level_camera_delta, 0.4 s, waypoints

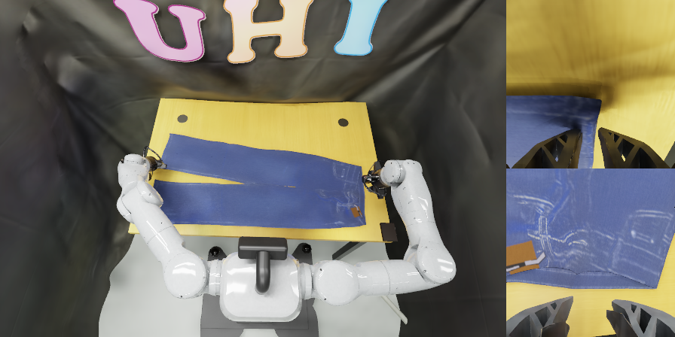R 507 1093 502, -6 97 25, 0 -25 97, 30. L -465 1237 691, 10 81 57, -98 -1 18, 12. Camera 1266, 1 88 47, 100 -1 0

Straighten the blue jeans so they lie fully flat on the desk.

R500500500500500500501 L497460485500499500520
